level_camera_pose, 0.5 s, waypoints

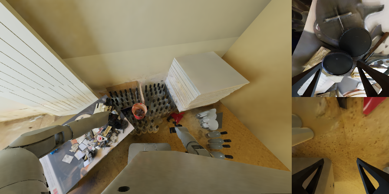R 380 1155 164, -1 100 0, 100 1 1, 89. L -340 954 235, -2 100 -1, -23 -1 -97, 89. Base. Camera 1002, 1 86 51, 100 -1 0
R595789291499600500600501501089 L415739309498600499477499403089 B500500500

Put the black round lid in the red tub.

R595789291500600500600500500090 L416740309498600499477499403036
